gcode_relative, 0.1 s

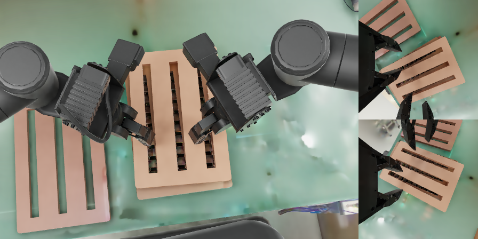R 326 -93 82, -2 14 -99, 39 -91 -14, 65. L 337 78 82, -3 -14 -99, -48 -87 13, 66. Camera 148 -20 873, 25 0 -97, -13 -99 -3

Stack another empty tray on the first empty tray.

T1 G91 G1 X0.5 Y-2.9 Z-0.8 A0.0 B0.0 C0.0 S64.4
T2 G91 G1 X1.0 Y-3.3 Z-0.7 A-0.1 B0.0 C-0.1 S64.8
